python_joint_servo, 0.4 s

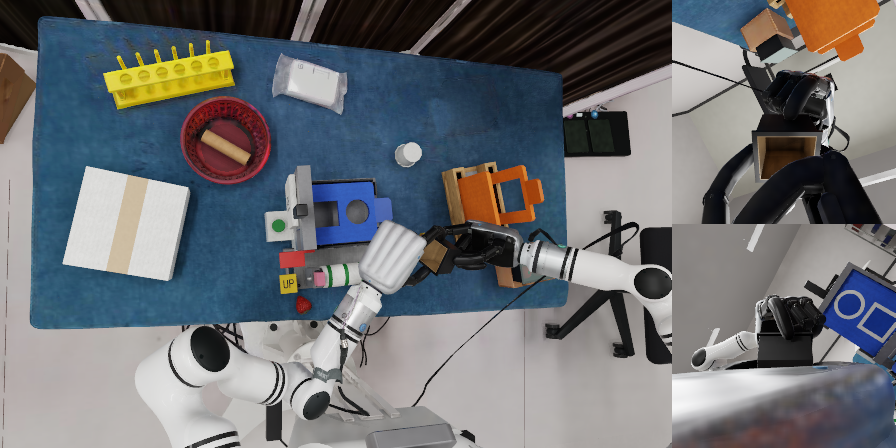R joints 29 -68 54 -81 138 49 -133, 349 -126 242, -8 96 27, 49 28 -83, 45, tips -13 93 124, -29 130 147, -26 72 85, -38 80 64, -56 81 57. L joints -62 -108 -11 -105 55 86 20, 346 -97 245, -14 -97 -20, 88 -21 43, 50, tips 26 91 118, 48 137 139, 41 79 83, 54 82 67, 68 86 54. Camera 348 258 949, 6 -25 -97, 0 -97 25
right.servo_j([0.514, -1.183, 0.950, -1.406, 2.417, 0.847, -2.328])
right.gripper.move(0.045)
right.move_thumb(-0.013, 0.093, 0.124)
right.move_index(-0.029, 0.130, 0.147)
right.move_middle(-0.026, 0.072, 0.085)
right.move_ring(-0.038, 0.080, 0.064)
right.move_little(-0.056, 0.081, 0.057)
left.servo_j([-1.082, -1.885, -0.186, -1.840, 0.960, 1.500, 0.343])
left.gripper.move(0.050)
left.move_thumb(0.026, 0.091, 0.118)
left.move_index(0.048, 0.137, 0.139)
left.move_middle(0.041, 0.079, 0.083)
left.move_ring(0.054, 0.082, 0.067)
left.move_little(0.068, 0.086, 0.054)

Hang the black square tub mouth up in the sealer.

right.servo_j([0.511, -1.186, 0.949, -1.414, 2.411, 0.845, -2.324])
right.gripper.move(0.068)
right.move_thumb(-0.014, 0.088, 0.129)
right.move_index(-0.028, 0.136, 0.148)
left.servo_j([-1.083, -1.885, -0.188, -1.838, 0.963, 1.504, 0.343])
left.gripper.move(0.024)
